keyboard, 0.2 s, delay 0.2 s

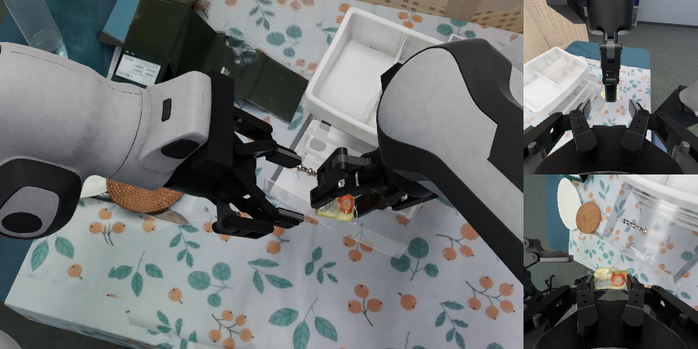R 92 586 253, -50 87 0, 87 50 0, 49. L 30 555 254, 79 62 0, 0 0 -100, 62. Camera 862, 0 90 44, 100 0 0

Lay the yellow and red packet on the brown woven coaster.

R> x40 L> d14 f11
